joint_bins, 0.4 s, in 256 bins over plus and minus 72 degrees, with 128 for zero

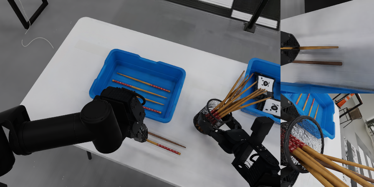R joints -3 -17 11 -106 -29 42 20, 515 -55 94, 64 66 -41, 55 -75 -36, 86. L joints -29 43 -53 -122 157 -57 76, 358 129 54, -1 -30 -95, 100 -2 -1, 6. Camera 136 43 835, 42 18 -89, 40 -92 0

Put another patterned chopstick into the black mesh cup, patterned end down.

128 128 128 128 128 128 128 107 95 133 113 110 126 121 147 0
